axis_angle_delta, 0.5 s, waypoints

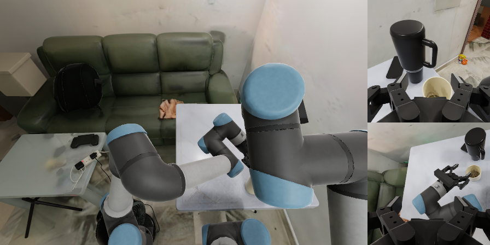R 266 -196 883, 49 -35 -80, -86 -10 -49, 85. L 280 -352 527, -50 -67 -55, -80 60 0, 70. Camera -43 27 1259, 62 -2 -78, -4 -100 0

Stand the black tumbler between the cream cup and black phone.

right position: 0.0 0.0 0.0; gripper: 8.5
left position: 4.2 4.4 4.0; rotation: -0.06 -0.04 1.00 0.1; gripper: 8.5
